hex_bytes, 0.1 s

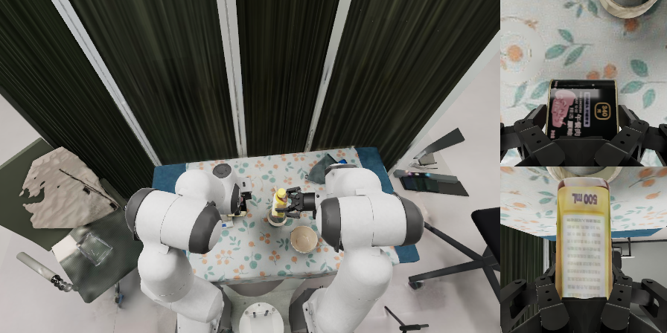R 103 1083 492, -93 34 12, -13 -1 -99, 54. L -80 1168 532, 11 99 6, 12 5 -99, 85. Camera 1233, -2 85 53, 100 2 0

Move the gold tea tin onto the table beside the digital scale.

800800800800800800D608057FE8008087F4800000
